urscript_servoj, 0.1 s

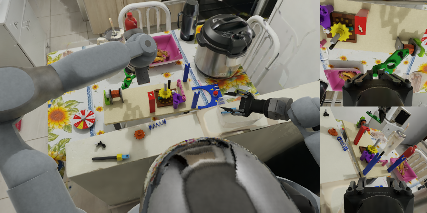R joints -114 30 82 124 24 -10 -52, 402 -315 298, 66 53 -53, 75 -43 51, 52. L joints 127 75 -90 -86 4 -14 62, 609 -2 325, 48 0 -88, -3 100 -2, 14. Camera 4 48 1019, 51 -13 -85, -25 -97 0
servoj([-1.9833, 0.5258, 1.4231, 2.1619, 0.4228, -0.1824, -0.9076]) # right
rq_move(126) # right
servoj([2.2205, 1.3109, -1.5754, -1.4944, 0.0736, -0.2485, 1.0820]) # left
rq_move(221) # left

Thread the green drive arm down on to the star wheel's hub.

rq_move(124) # right
servoj([2.2533, 1.3842, -1.6568, -1.4589, 0.0980, -0.2925, 1.0988]) # left
rq_move(255) # left
